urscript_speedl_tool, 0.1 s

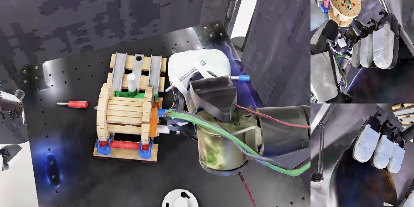R 41 571 305, -50 87 2, -10 -3 -99, 17, tips 33 91 70, 33 48 75, 25 75 6, 39 75 -6, 52 74 -22. L -213 516 234, 62 76 19, 4 -27 96, 25, tips 23 -94 69, 22 -42 71, 23 -72 9, 39 -70 -3, 56 -67 -12. Camera 698, 0 87 49, 100 0 0

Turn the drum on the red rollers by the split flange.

speedl(in_tool([-0.007, -0.004, -0.010, 0.08, -0.51, -0.42]), a=5) # right
rq_move(255) # right
set_thumb([0.001, -0.016, -0.007]) # right
set_index([-0.001, 0.014, -0.008]) # right
set_middle([0.000, 0.000, 0.000]) # right
set_ring([0.000, 0.000, 0.000]) # right
set_little([0.000, 0.000, 0.000]) # right
speedl(in_tool([0.000, 0.000, 0.000, 0.00, 0.00, 0.00]), a=5) # left
rq_move(170) # left
set_thumb([0.000, 0.000, 0.000]) # left
set_index([0.000, 0.000, 0.000]) # left
set_middle([0.000, 0.000, 0.000]) # left
set_ring([0.000, 0.000, 0.000]) # left
set_little([0.000, 0.000, 0.000]) # left
